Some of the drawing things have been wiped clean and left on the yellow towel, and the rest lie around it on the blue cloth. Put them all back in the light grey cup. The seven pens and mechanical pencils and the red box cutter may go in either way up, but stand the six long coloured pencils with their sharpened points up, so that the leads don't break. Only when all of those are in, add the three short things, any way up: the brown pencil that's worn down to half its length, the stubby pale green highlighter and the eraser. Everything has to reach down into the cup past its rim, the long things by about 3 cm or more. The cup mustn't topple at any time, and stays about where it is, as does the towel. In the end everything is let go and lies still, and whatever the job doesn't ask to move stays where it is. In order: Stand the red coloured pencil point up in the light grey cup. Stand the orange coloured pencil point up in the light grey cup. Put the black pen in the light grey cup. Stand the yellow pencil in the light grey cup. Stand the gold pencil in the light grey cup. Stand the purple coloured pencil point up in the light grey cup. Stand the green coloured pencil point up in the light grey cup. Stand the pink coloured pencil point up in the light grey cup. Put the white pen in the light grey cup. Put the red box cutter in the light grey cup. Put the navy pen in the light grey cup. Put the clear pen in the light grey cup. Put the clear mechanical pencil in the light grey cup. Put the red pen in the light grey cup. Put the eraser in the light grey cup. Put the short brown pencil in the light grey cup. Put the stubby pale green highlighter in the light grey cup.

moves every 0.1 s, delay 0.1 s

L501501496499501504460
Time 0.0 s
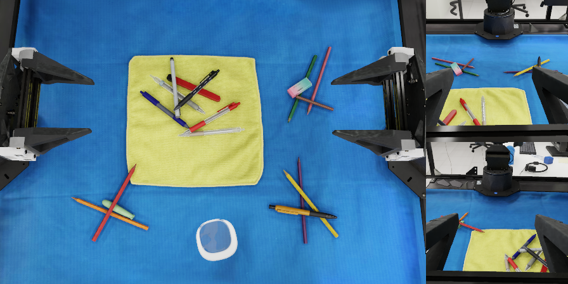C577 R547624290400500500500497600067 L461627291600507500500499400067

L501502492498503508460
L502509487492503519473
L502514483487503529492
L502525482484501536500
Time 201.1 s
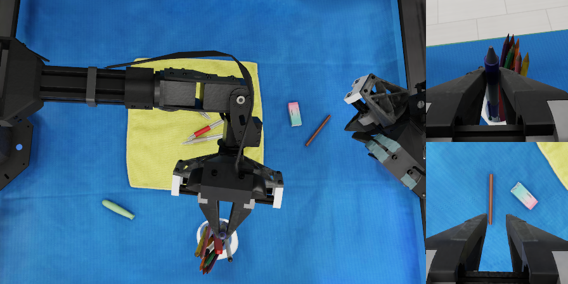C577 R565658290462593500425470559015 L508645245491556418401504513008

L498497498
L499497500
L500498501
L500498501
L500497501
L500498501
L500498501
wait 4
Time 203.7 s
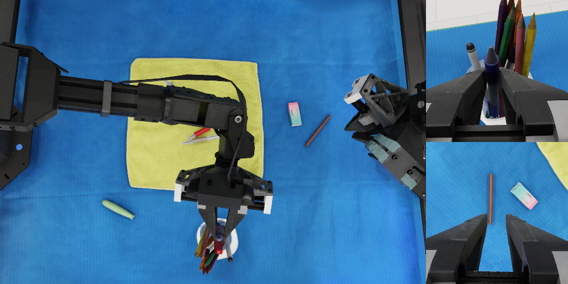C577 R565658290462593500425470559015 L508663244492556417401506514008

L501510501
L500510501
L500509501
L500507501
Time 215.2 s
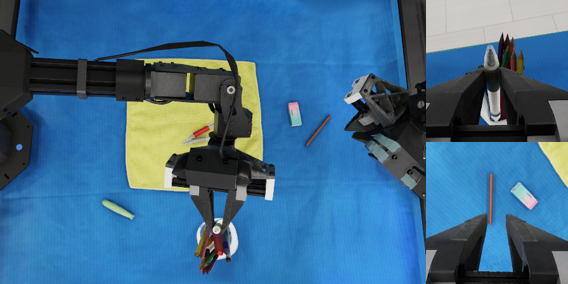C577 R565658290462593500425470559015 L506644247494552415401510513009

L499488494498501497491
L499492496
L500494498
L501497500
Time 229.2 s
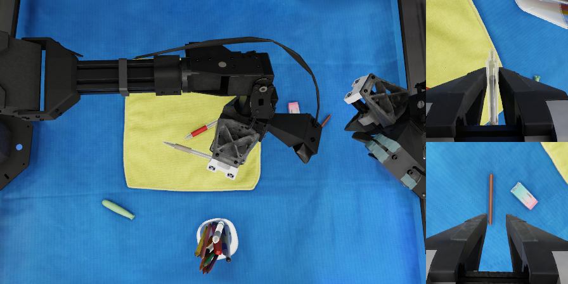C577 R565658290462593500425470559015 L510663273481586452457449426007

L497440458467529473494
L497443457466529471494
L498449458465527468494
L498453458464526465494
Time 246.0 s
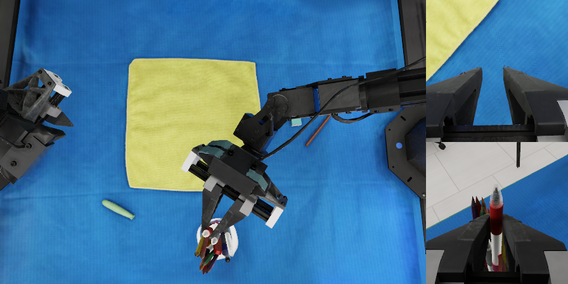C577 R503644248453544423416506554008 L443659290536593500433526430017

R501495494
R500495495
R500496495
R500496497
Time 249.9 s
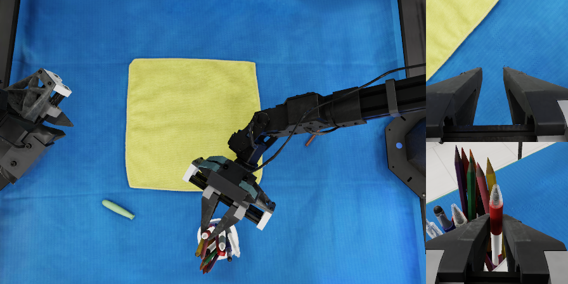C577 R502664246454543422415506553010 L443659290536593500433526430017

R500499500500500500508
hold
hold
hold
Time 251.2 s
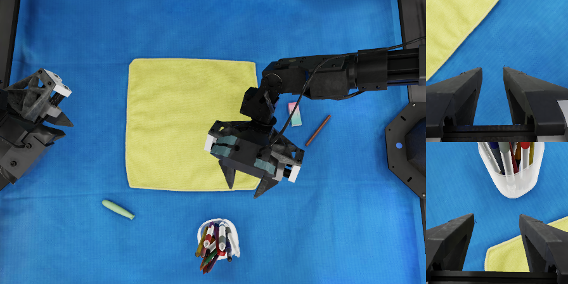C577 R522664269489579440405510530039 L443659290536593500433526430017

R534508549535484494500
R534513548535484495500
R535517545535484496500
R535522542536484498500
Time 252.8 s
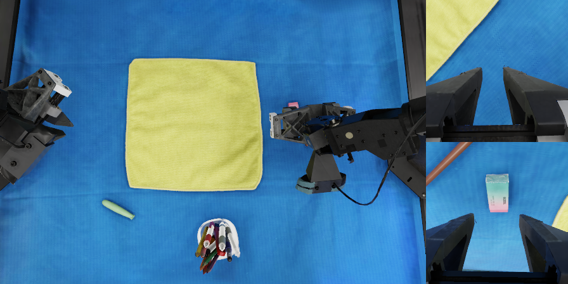C577 R551687307496591541401500490039 L443659290536593500433526430017

R501503499
R500502499
hold
hold
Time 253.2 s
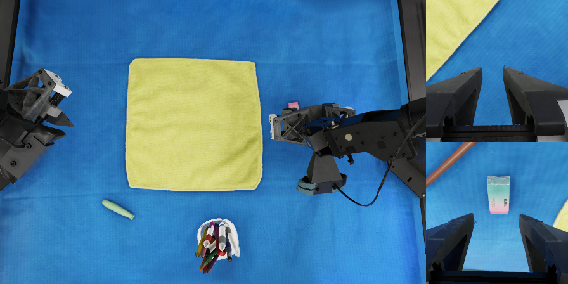C577 R551688307496591542401501488039 L443659290536593500433526430017

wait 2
R499506501
R499512501499499500500
R499517502
R500519503
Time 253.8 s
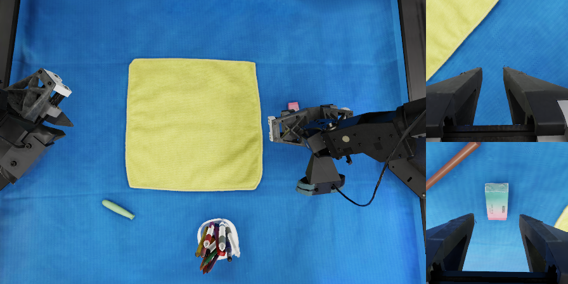C577 R550691306495591541401501486039 L443659290536593500433526430017

R500516503
R501514504
R501510503
R501507504
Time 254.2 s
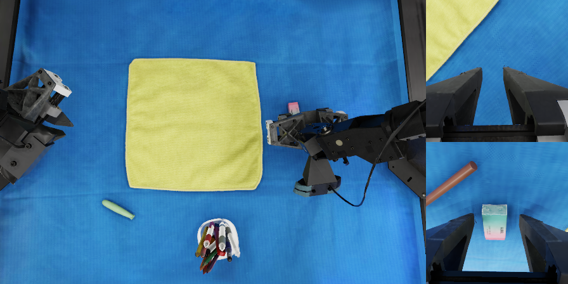C577 R550696306495591541401501486039 L443659290536593500433526430017

R501503503
R501501503
R501500503
R501500503
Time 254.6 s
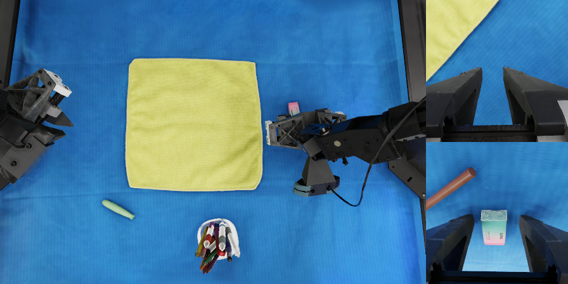C577 R550697306495591541401501486039 L443659290536593500433526430017

R501500503
R501500503
R501500503
R501500503
R501500503501502500500
R501500503
R501500502501502500460
R501500501500501500460
R500500500500501500474
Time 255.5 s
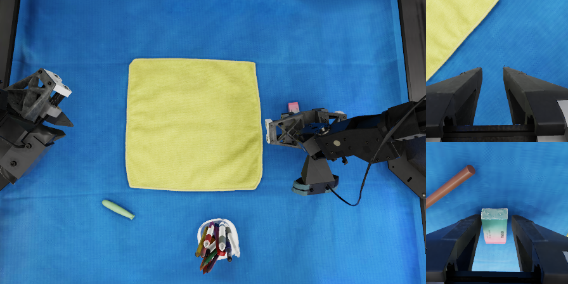C577 R550697307495591542401500487020 L443659290536593500433526430017

R500500500500500500480
R500500499500501500480
R500500499500501500480
hold
hold
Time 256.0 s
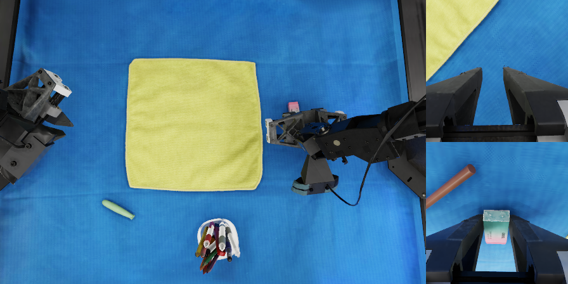C577 R550697307495591542401501488020 L443659290536593500433526430017

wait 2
R499494499
R499488499
R495472495499500501490
R490458491498500502490
R482447480489506501490
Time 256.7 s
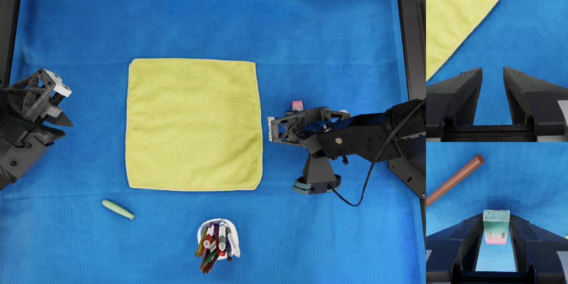C577 R551691307499591541400503491020 L443659290536593500433526430017

R477443471481511500490
R473446463473515501490
R471449460470517502490
R467453457468516504490
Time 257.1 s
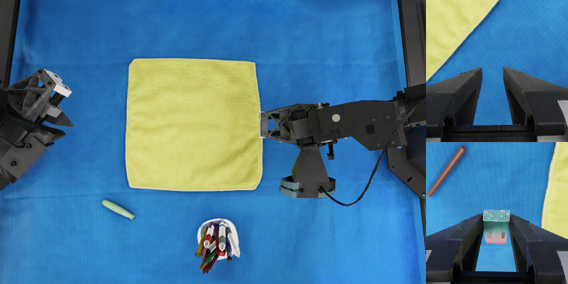C577 R544674296506599515400505507020 L443659290536593500433526430017

R465456453467515505490
R464463451467513507490
R463465450467512509490
R462469450467512512490
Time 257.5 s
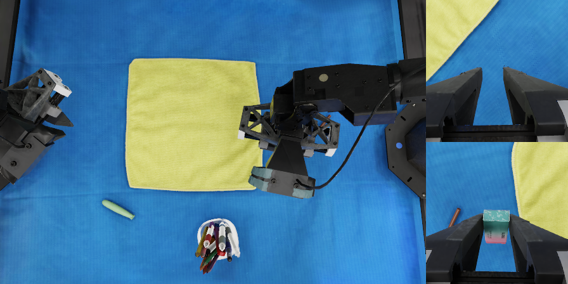C577 R533662280500597476403506523020 L443659290536593500433526430017

R460471450467513514490
R460476450466513516490
R460478452466514518490
R465485455467515519490
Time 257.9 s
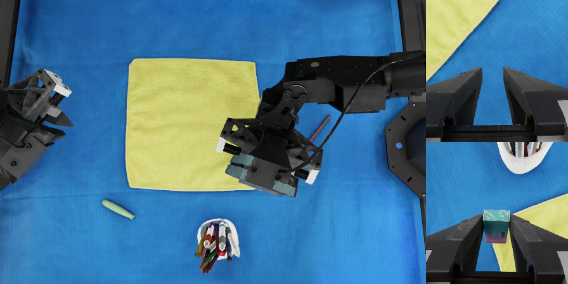C577 R520656263479579442407503537020 L443659290536593500433526430017

R467491458468517520490
R472500463475514515490
R476507467483510510490
R485510476491505505490
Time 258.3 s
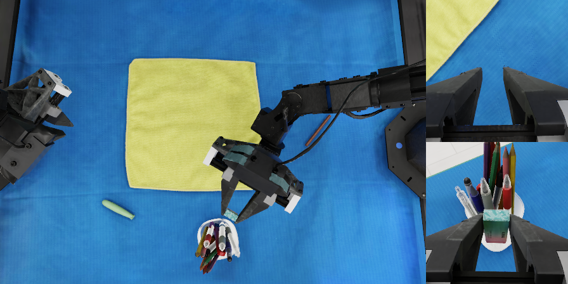C577 R510657252456553427414499551020 L443659290536593500433526430017

R492509484496502503490
R497503491
R499498494
R500495495
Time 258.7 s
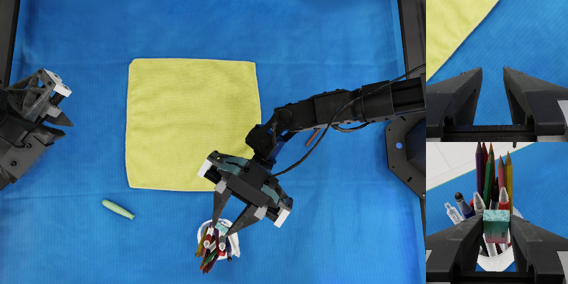C577 R508661249453550427416499554020 L443659290536593500433526430017

R500495495
R500496496
R500496497
R500496499
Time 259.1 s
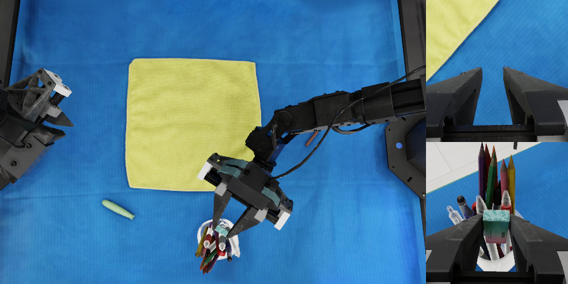C577 R508660248454550426415499553020 L443659290536593500433526430017

R500497500
R500497500
R500497500
R500497500
hold
R500498500
hold
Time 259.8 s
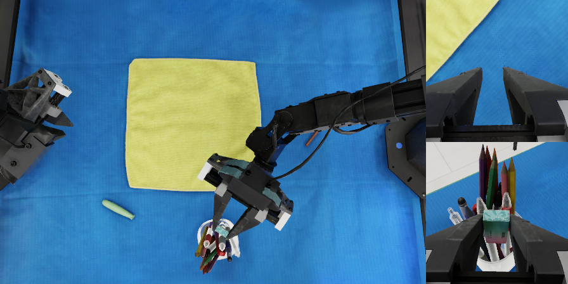C577 R508660248453549426415499553020 L443659290536593500433526430017

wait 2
R499503499
R499506498
R499507498
R500510498
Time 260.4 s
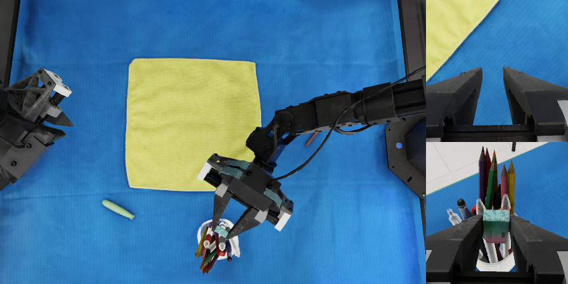C577 R508659247453549426415497553020 L443659290536593500433526430017

R500514500
R501516500
R502516501499500497490
R502516502499500497490
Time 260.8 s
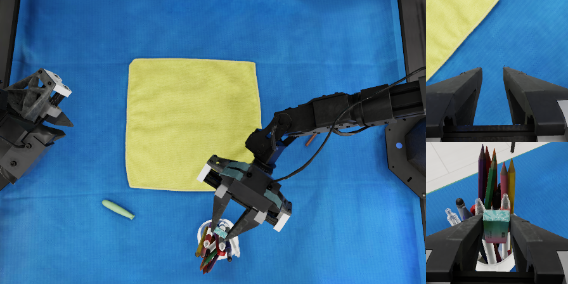C577 R508661247453548426415497552020 L443659290536593500433526430017

R502515503499501497490
R502515504
R502516506
R501516506
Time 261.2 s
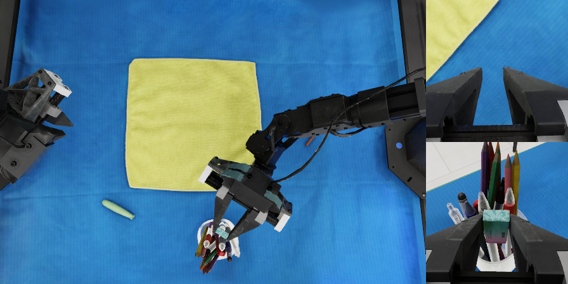C577 R509664247453548426415497552020 L443659290536593500433526430017

R500515506
R500516505
R501516504
R501516504
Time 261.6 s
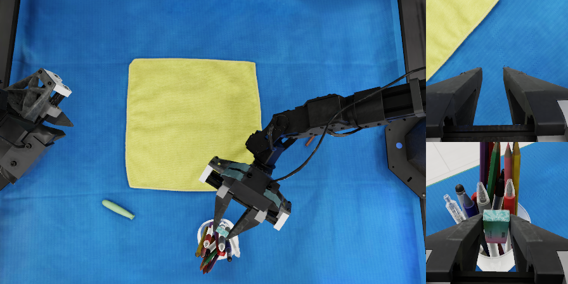C577 R509666247453548426415497552020 L443659290536593500433526430017

R501517504
R500516504
R500513504
R500511504
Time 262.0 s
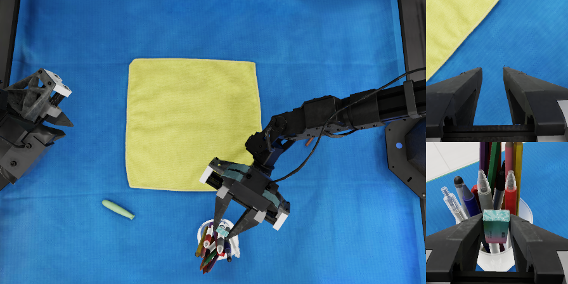C577 R509668247453548426415497552020 L443659290536593500433526430017

R501509504
R501509504
R501509504
R500509504
R500507503
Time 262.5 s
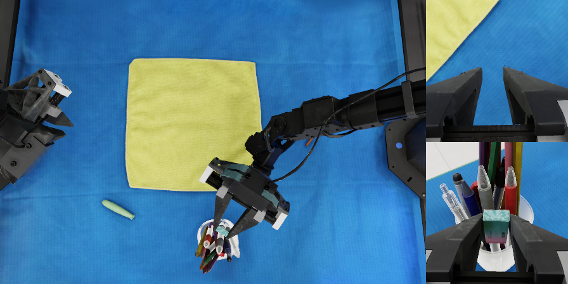C577 R509670248453549426415499553020 L443659290536593500433526430017

R500504502
hold
hold
hold
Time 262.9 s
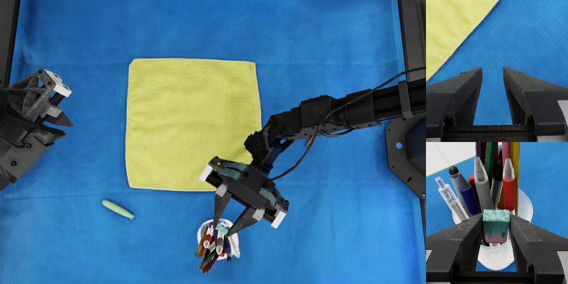C577 R509671248453549426415499553020 L443659290536593500433526430017

hold
R501500500500499500514
R501500500500499500511
R500500500500500500509
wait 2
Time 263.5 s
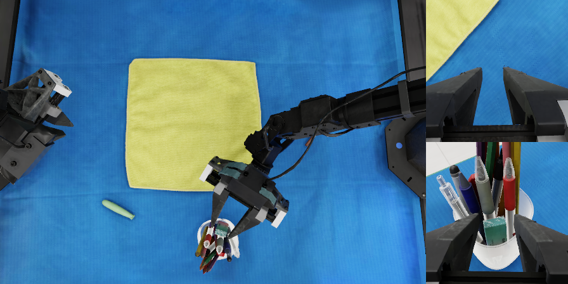C577 R509671248454549426415499553030 L443659290536593500433526430017

hold
R504495505
R508490511
R522484526504494492500
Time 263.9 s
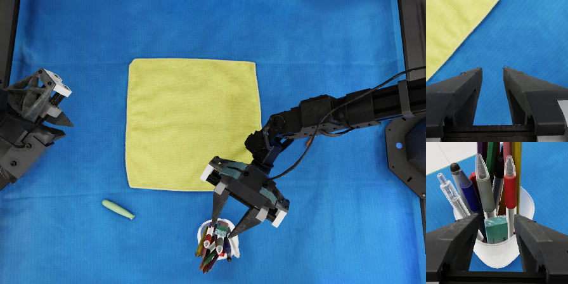C577 R510671249455550426415500552030 L443659290536593500433526430017

R533479538507489484500
R540484545514486476495
R541490546519484472495
R543499544525486471500
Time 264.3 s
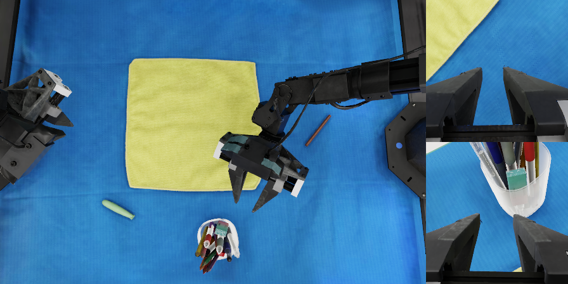C577 R523667263482567428411521541026 L443659290536593500433526430017

R544503543529488473500
R543508544533492476500
R541510543536494479500
R539515539539497483500
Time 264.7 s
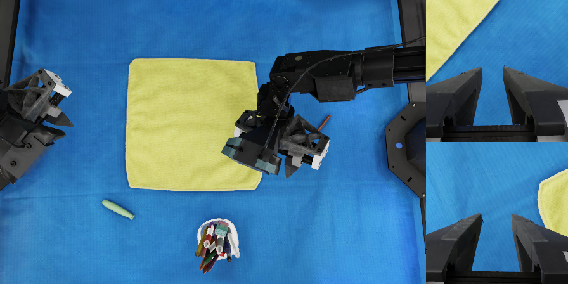C577 R539672278516589457417536543025 L443659290536593500433526430017

R537517536542498487500
R534522532544500492500
R530524530544501496500
R522524524537500501500
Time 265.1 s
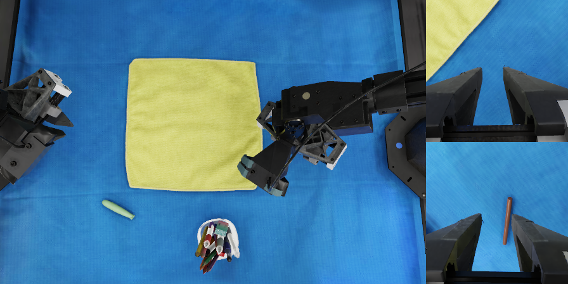C577 R552680289530595505424521561025 L443659290536593500433526430017

R517523520531499503500
R510519514519498503500
R506517510510497502500
R503510506504498501500
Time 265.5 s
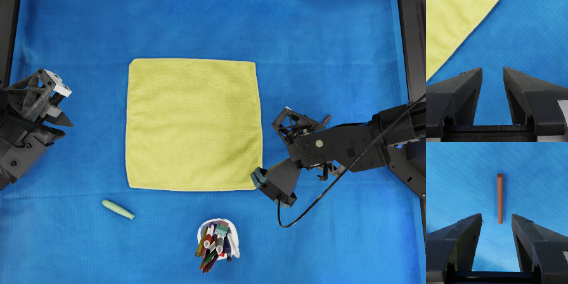C577 R557687294527592529423503564025 L443659290536593500433526430017

R501506503
R500502502
R500502501
R500502501
R500502501
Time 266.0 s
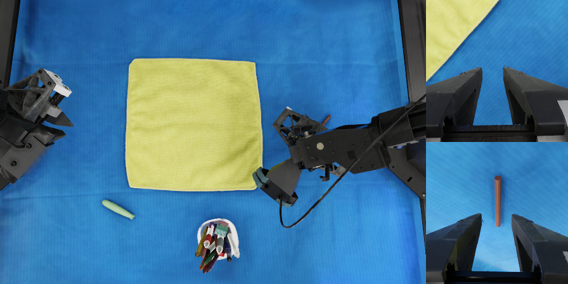C577 R557688295527591530423502564025 L443659290536593500433526430017

hold
hold
hold
hold
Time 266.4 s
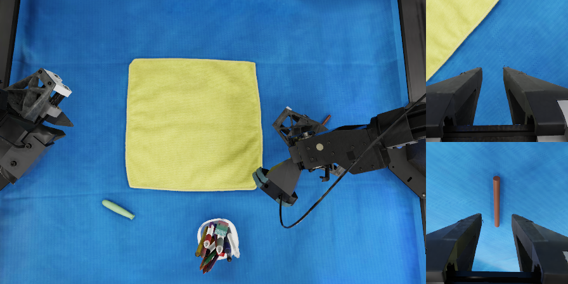C577 R557688295527591531422501563025 L443659290536593500433526430017

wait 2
R501505501
R502511501
R502516502
R501519502
R500517502
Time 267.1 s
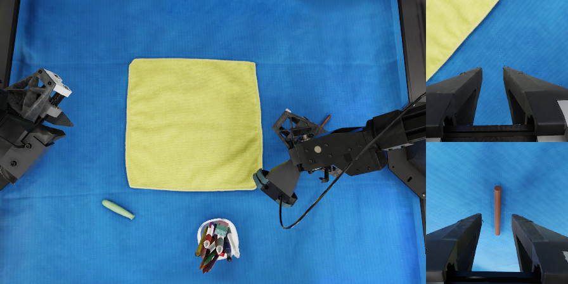C577 R558693295527591531422501563025 L443659290536593500433526430017

R500515502
R501510502
R500506502
R500503502
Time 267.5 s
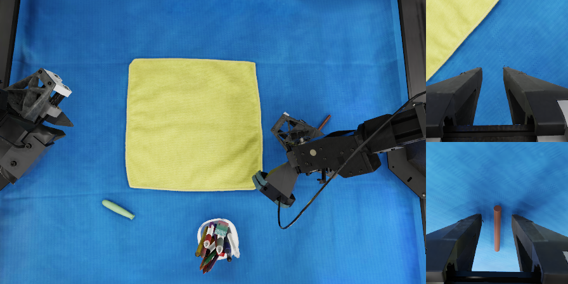C577 R558697295526591532422501562025 L443659290536593500433526430017

R500501502
R501501501
hold
R500501502
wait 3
R501501501501501500475
R501501501501501500475
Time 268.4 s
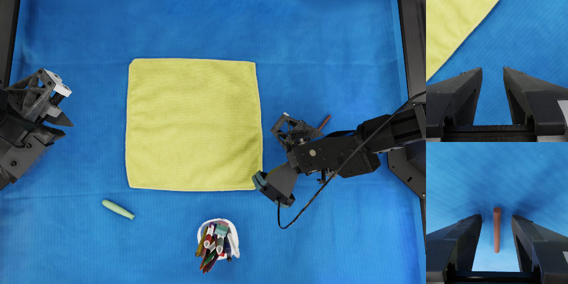C577 R557697296526591532422500562013 L443659290537593500433526430017

R501501500500501499487
R502501500499501499495
R501501500499501499495
R501501499499501499495
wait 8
R501495500
R501490499
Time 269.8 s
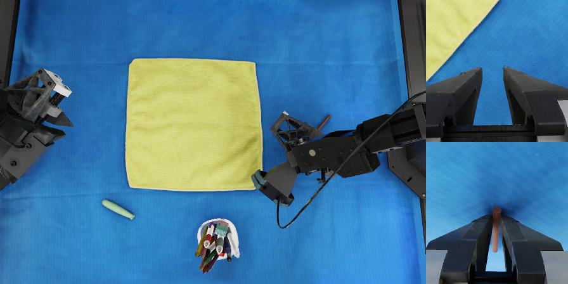C577 R558697296527591532423500563005 L443659290537593500433526430017

R496474496
R489458493498500502495
R478445485488500504495
R472440478478500505495
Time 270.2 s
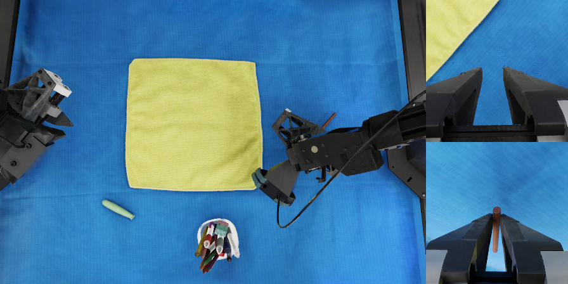C577 R556687294529591528423505563005 L443659290537593500433526430017

R466441473471501508495
R463443471469501511495
R459447467468500514495
R456449464468500516495
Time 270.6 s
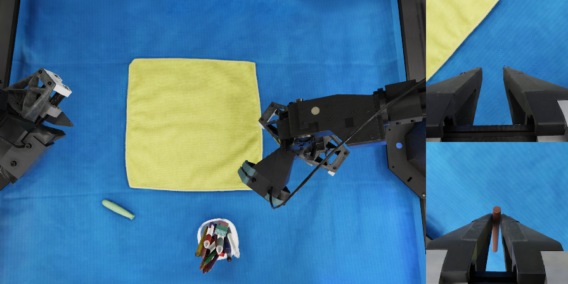C577 R545670284522597494422521559005 L443659290537593500433526430017

R454452462470500519495
R452454461471499521495
R451457460472499524495
R450461459472500525495
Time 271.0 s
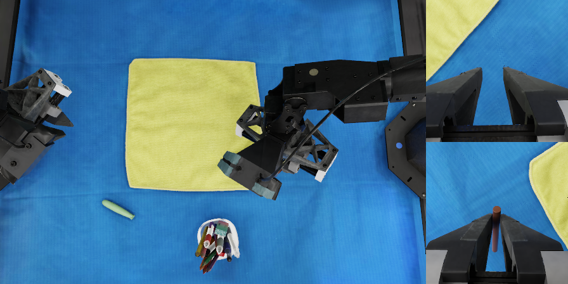C577 R531657271502592461417523551005 L443659290537593500433526430017

R449466459473502528495
R449469460474503530495
R451474462476505532495
R455482463477506533495
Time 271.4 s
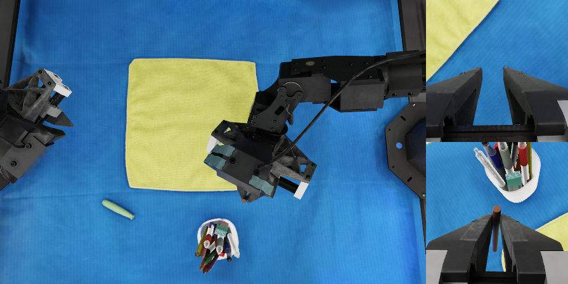C577 R514649258473572436412508547005 L443659290537593500433526430017

R462493467482506525495
R468501469487505517495
R480505478493503508495
R489505485496502504495
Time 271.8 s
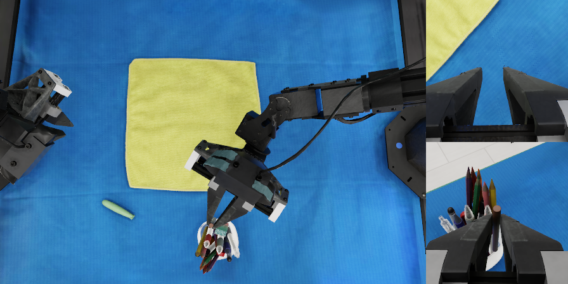C577 R503651249454553429415496552005 L443659290537593500433526430017

R495500492498501502495
R498496495
R499493496
R500493496
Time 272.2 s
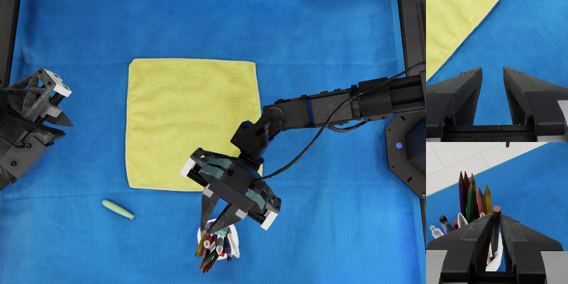C577 R502653248453553429415496553005 L443659290537593500433526430017

R500493496
R499493496
R499493496
R499494497
R500495498
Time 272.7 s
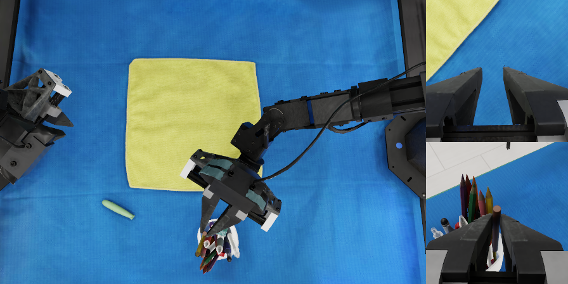C577 R502652247453552428415496553005 L443659290537593500433526430017

R499495499
R499495499
R499496500
R499496500
R499497500
R500497500
R500498500
